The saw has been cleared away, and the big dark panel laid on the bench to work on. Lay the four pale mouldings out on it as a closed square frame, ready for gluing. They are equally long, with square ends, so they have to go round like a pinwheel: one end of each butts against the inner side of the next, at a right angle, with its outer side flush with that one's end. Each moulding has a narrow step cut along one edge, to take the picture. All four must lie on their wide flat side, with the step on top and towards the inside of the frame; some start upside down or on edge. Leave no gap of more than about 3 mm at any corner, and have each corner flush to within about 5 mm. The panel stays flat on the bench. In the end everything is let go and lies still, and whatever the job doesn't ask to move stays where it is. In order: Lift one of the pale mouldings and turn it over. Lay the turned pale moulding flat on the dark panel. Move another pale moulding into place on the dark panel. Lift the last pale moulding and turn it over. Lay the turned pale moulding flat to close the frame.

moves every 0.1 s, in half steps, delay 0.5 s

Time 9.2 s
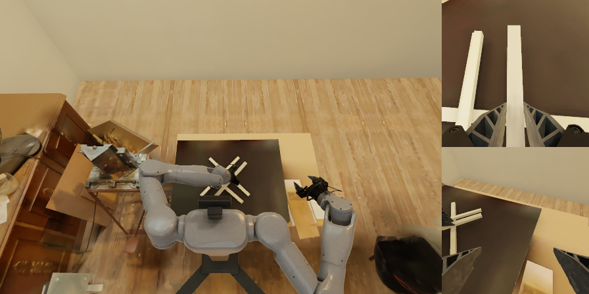C561 R593771349469558576593501537079e584741229 L514821374533587538576499435018e416749347

hold
hold
hold
L500502500e500500500
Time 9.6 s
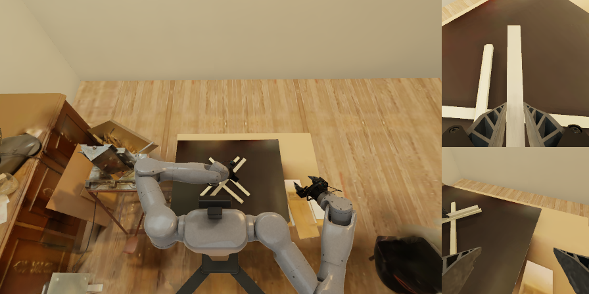C561 R593771349469558576593501537079e584741229 L512814375533586539576500435018e413745346

L502508494494500498490e498502499
L505514487487500495490e497502497
L505522483482500491490e493504495
L506526479479498487490e490506494
L507530472475498486490e488506491
L510528469470498484490e488508491
L512524468467496481490e487508490
L514520471466494476490e484508487
L514514471465492473490e482510486
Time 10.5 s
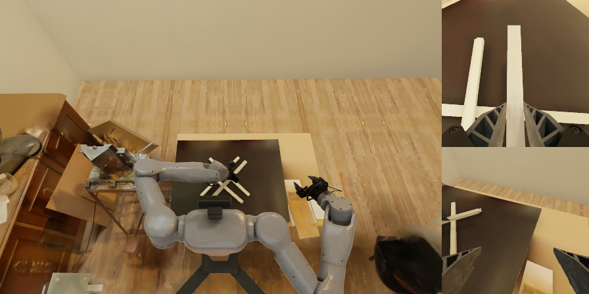C561 R593771349469558576593501537079e584741229 L514817372538587531575490435018e412745346

L512506475464492471490e480510486
L514496482464490466490e481508484
L510488491464486466490e481508484
L507480503466484465490e481510484
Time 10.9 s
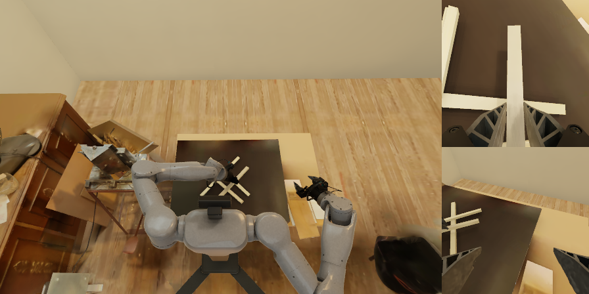C561 R593771349469558576593501537079e584741229 L517821365550586512573465441018e410746344

L504472512468482462490e479510481
L498466523470480460490e479508481
L489462534473478459490e479508481
L481458544476476458490e481506482
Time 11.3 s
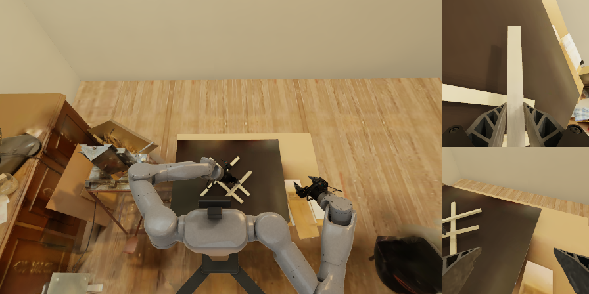C561 R593771349469558576593501537079e584741229 L521819360569572494564435458018e406748341

L471458553479476460490e481506482
L462456558483476461490e481506482
L454456562485474462490e481506482
L446460560486474464490e483504483
